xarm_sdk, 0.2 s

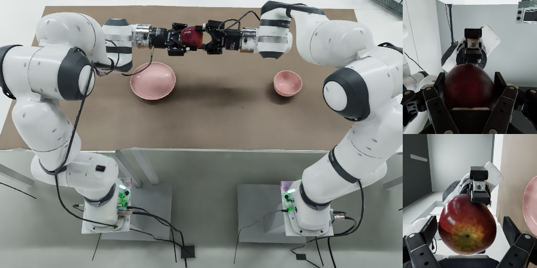R 505 57 249, 7 100 0, 2 0 -100, 87. L 500 51 237, -6 -100 0, 100 -6 0, 70. Camera -253 24 1045, 42 0 -91, 2 -100 0
right.set_servo_cartesian([504.6, 56.9, 249.2, -89.9, -0.9, -3.8])
right.set_gripper_position(850)
left.set_servo_cartesian([500.5, 50.6, 237.4, 34.5, 89.8, -59.2])
left.set_gripper_position(683)

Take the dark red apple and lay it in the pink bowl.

right.set_servo_cartesian([506.7, 59.0, 250.4, -90.0, 0.2, -3.8])
right.set_gripper_position(811)
left.set_servo_cartesian([500.6, 50.6, 237.2, 31.2, 89.8, -62.6])
left.set_gripper_position(295)
